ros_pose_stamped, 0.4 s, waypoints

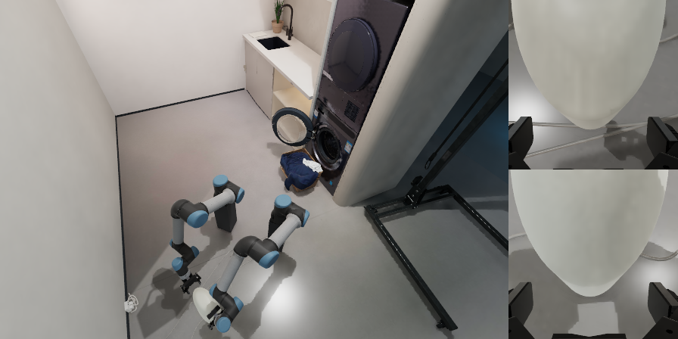R -755 -65 214, 17 37 -91, 92 -40 0, 85. L -654 171 216, -16 -37 -91, -91 41 0, 85. Camera -968 -424 2073, 62 25 -74, 38 -93 0
right_pose: {position: {x: -0.7552, y: -0.0647, z: 0.2144}, orientation: {x: -0.819, y: -0.536, z: -0.174, w: 0.111}}
right_gripper: {position: 0.0848}
left_pose: {position: {x: -0.6538, y: 0.1708, z: 0.2158}, orientation: {x: 0.533, y: -0.820, z: 0.113, w: 0.173}}
left_gripper: {position: 0.0849}

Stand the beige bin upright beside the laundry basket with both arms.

right_pose: {position: {x: -0.7515, y: -0.0552, z: 0.1851}, orientation: {x: -0.819, y: -0.536, z: -0.174, w: 0.112}}
right_gripper: {position: 0.0849}
left_pose: {position: {x: -0.6576, y: 0.1604, z: 0.1851}, orientation: {x: 0.535, y: -0.819, z: 0.113, w: 0.173}}
left_gripper: {position: 0.0850}
